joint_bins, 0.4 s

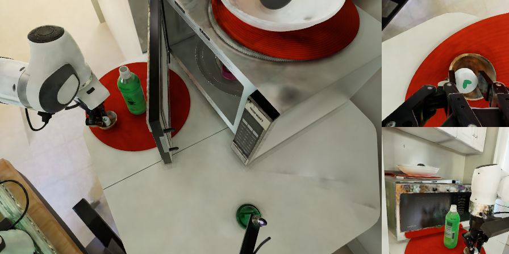R joints 10 19 6 -147 -10 165 71, 415 130 45, -2 -2 -100, 72 70 -3, 29. Camera 310 -344 737, 34 30 -89, 64 -77 -1

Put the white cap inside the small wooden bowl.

127 128 129 127 129 129 127 136
